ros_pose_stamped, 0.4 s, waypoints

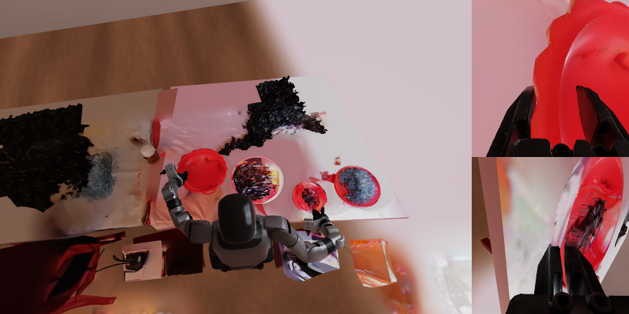R 124 -376 15, 75 8 -66, 66 6 75, 3. L 363 267 45, 71 -18 -68, 13 -92 37, 36. Camera -194 7 1223, 47 -2 -88, -7 -100 -2
right_pose: {position: {x: 0.1235, y: -0.3763, z: 0.0151}, orientation: {x: 0.610, y: 0.676, z: 0.309, w: 0.274}}
right_gripper: {position: 0.0034}
left_pose: {position: {x: 0.3633, y: 0.2673, z: 0.0454}, orientation: {x: 0.906, y: 0.133, z: 0.371, w: 0.152}}
left_gripper: {position: 0.0361}

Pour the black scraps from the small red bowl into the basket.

right_pose: {position: {x: 0.1246, y: -0.3750, z: 0.0251}, orientation: {x: 0.610, y: 0.678, z: 0.307, w: 0.272}}
right_gripper: {position: 0.0000}
left_pose: {position: {x: 0.3624, y: 0.2697, z: 0.0514}, orientation: {x: 0.906, y: 0.133, z: 0.371, w: 0.155}}
left_gripper: {position: 0.0362}
